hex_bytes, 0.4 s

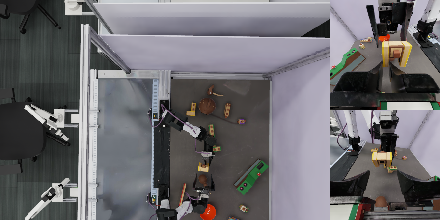R 208 1806 -390, 3 -4 100, 99 -17 -3, 89. L 234 1825 -319, -6 4 -100, -98 19 6, 15. Camera 2009, -3 100 2, 100 3 0

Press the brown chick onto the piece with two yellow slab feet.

8087DF7FE8068007F10007FF801804800800800FFF
